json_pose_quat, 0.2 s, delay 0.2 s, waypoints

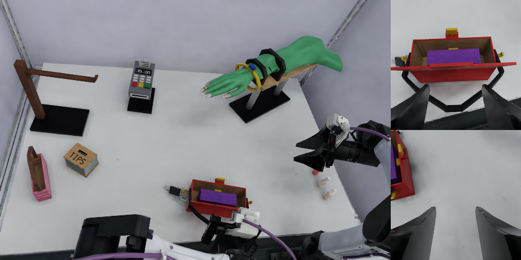R 275 -286 202, 43 83 -35, 89 -46 -1, 50. L 99 -38 156, 95 -23 -21, -24 -97 -1, 67. Camera -118 200 859, 56 -21 -80, -11 -98 18
{"right": {"position": [0.275, -0.286, 0.202], "rotation": [0.299, -0.703, -0.423, -0.487], "gripper": 0.050}, "left": {"position": [0.099, -0.038, 0.156], "rotation": [0.071, 0.773, -0.096, 0.623], "gripper": 0.067}}

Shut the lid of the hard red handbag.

{"right": {"rotation": [0.300, -0.703, -0.425, -0.486]}, "left": {"position": [0.107, -0.041, 0.173], "rotation": [0.070, 0.754, -0.084, 0.647], "gripper": 0.068}}
